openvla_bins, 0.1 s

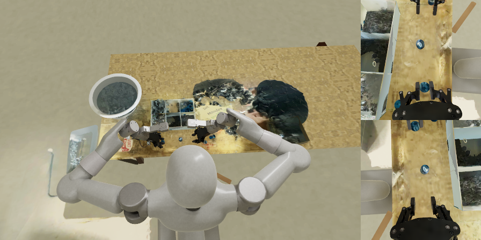R 82 102 1196, -56 41 72, -5 -89 46, 33. L -105 120 1192, 56 29 77, 19 87 -46, 20. Camera 1158, -1 -46 -89

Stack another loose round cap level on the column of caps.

133 128 128 128 128 128 120 132 127 128 128 128 128 37
